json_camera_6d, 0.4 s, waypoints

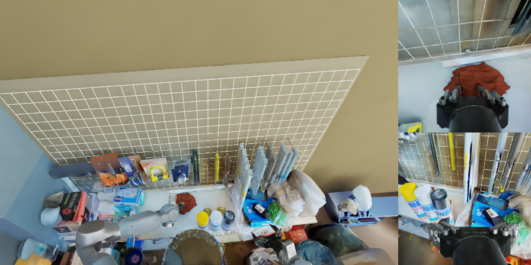R 310 486 1033, -27 -15 95, 93 -29 22, 104. L -131 457 1315, 7 16 98, 100 5 -8, 41. Camera 1283, -3 -70 -71
{"right": {"position": [0.310, 0.486, 1.033], "rotation": [-0.239, -0.947, -0.214, 0.932, -0.285, 0.225], "gripper": 0.104}, "left": {"position": [-0.131, 0.457, 1.315], "rotation": [0.066, -0.985, 0.159, 0.995, 0.054, -0.080], "gripper": 0.041}}

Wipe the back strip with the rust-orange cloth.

{"right": {"position": [0.310, 0.486, 1.033], "rotation": [-0.239, -0.947, -0.214, 0.932, -0.285, 0.225], "gripper": 0.104}, "left": {"position": [-0.151, 0.507, 1.280], "rotation": [0.059, -0.986, 0.158, 0.996, 0.048, -0.075], "gripper": 0.000}}
